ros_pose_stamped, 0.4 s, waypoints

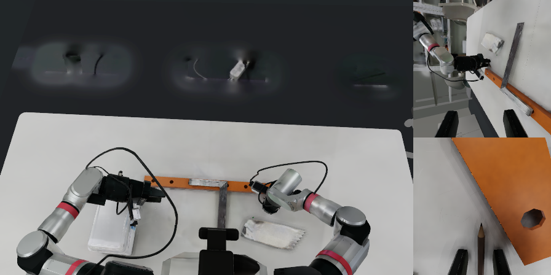R 345 -244 14, 0 0 -100, 85 -53 0, 27. L 301 194 241, -6 -93 -37, -8 37 -93, 49. Camera 27 6 1352, 42 3 -91, 4 -100 -1
right_pose: {position: {x: 0.3452, y: -0.2439, z: 0.0141}, orientation: {x: -0.874, y: -0.486, z: 0.000, w: 0.000}}
right_gripper: {position: 0.0267}
left_pose: {position: {x: 0.3010, y: 0.1942, z: 0.2412}, orientation: {x: 0.015, y: -0.827, z: 0.560, w: 0.047}}
left_gripper: {position: 0.0495}

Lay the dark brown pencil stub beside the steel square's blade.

right_pose: {position: {x: 0.3453, y: -0.2452, z: 0.0096}, orientation: {x: -0.874, y: -0.487, z: 0.002, w: -0.001}}
right_gripper: {position: 0.0256}
left_pose: {position: {x: 0.3008, y: 0.1941, z: 0.2410}, orientation: {x: 0.015, y: -0.827, z: 0.560, w: 0.047}}
left_gripper: {position: 0.0502}
